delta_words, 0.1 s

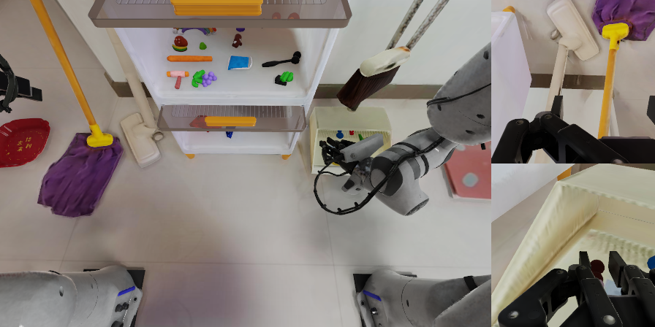R 288 692 417, -40 43 81, 90 0 44, 28. L -434 317 294, 2 88 47, -100 2 0, 89. Camera 711, -1 90 43, 100 1 0

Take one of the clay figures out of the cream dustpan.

R left 1 up 3 tipaway 0 open 1
